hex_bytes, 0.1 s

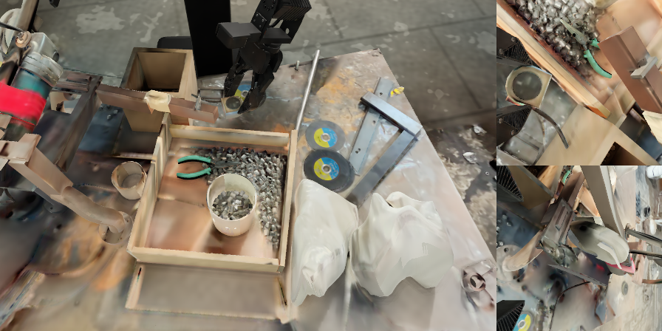R -452 504 585, 23 56 -79, -96 -2 -29, 108. L -26 664 499, -41 87 -29, -58 0 81, 51. Camera 747, 0 89 45, 100 0 0

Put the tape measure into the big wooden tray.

80080080080080080000086772F7A8800800800B3B
